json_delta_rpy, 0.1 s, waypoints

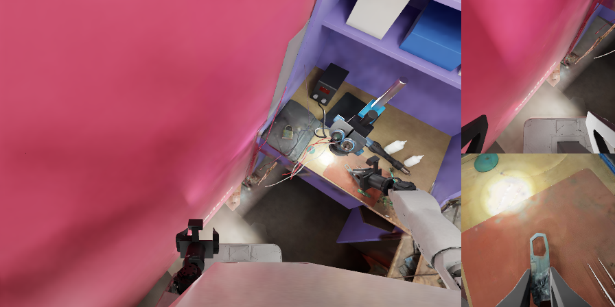R 474 -486 30, 59 40 -70, 43 -89 -14, 17. L 214 162 161, 65 0 -76, 0 -100 0, 89. Base. Camera 162 60 992, 38 0 -92, 1 -100 0

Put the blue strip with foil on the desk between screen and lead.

{"right": {"position": {"x": 0.2, "y": 0.8, "z": 0.4}, "rotation": {"roll": 0.4, "pitch": -0.2, "yaw": 0.1}, "grip": 0.15}, "left": {"position": {"x": 0.1, "y": -0.3, "z": 0.2}, "rotation": {"roll": -0.6, "pitch": -0.3, "yaw": -0.3}}}
